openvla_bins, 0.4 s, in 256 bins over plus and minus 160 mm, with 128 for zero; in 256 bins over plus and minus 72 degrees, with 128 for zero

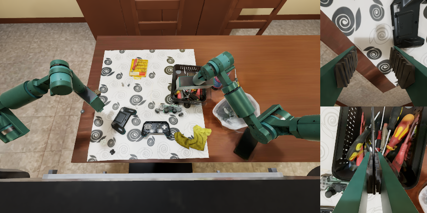R 149 -101 801, -2 4 100, 100 -6 3, 4. L -307 -1 740, 0 40 92, 78 57 -25, 46. Base. Head 0 66. Camera 800, 0 -40 -92

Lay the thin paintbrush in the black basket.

138 117 164 127 136 146 0 50 125 151 128 107 78 147 128 128 128 128 128
